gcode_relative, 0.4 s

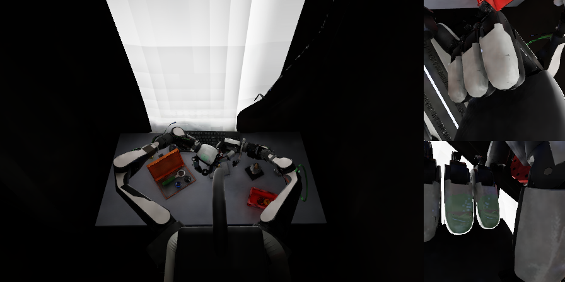R 414 -5 128, -65 73 21, -74 -67 0, 21, tips 38 93 75, 40 49 82, 18 74 8, 34 71 -5, 48 69 -18. L 311 61 163, -66 8 -75, -16 -99 4, 28, tips 29 -96 89, 32 -45 95, 16 -73 20, 28 -76 2, 48 -71 -4. Camera -169 15 1170, 55 1 -83, 2 -100 0

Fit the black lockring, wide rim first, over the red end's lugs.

T1 G91 G1 X0.0 Y0.0 Z0.0 A0.0 B0.0 C0.0 S9.6
T2 G91 G1 X41.7 Y-22.2 Z56.5 A0.1 B0.6 C6.6 S13.3
